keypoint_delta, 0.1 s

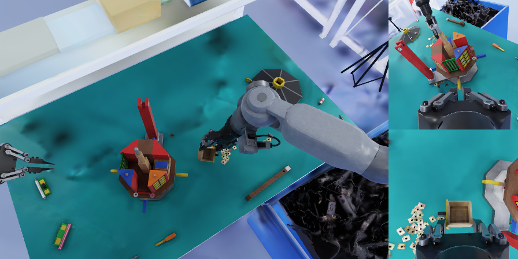R 43 825 341, -42 91 -1, -91 -42 -9, 48. L -365 661 228, 70 70 17, -10 32 -94, 10. Camera 906, 0 89 45, 100 0 0

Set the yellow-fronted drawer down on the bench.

R498502489473486479548523489 L500500500500498504500501496
